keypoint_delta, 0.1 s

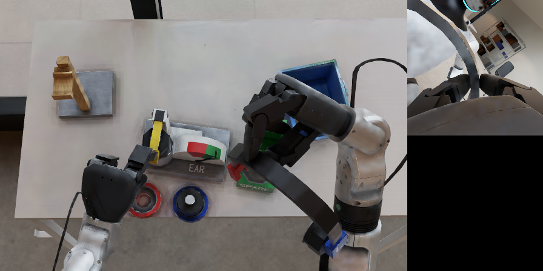R 53 645 204, -67 9 -74, -51 -78 37, 9, tips -23 79 126, -23 96 123, -56 47 56. L -93 928 280, 44 67 61, 32 -74 59, 40, tips 12 54 126, 11 101 132, 44 34 51. Camera 1029, 0 94 34, 100 0 0

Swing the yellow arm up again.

R500500500495493503505507496t500500500i500500500 L510486516497506497499499501t500500500i500500500
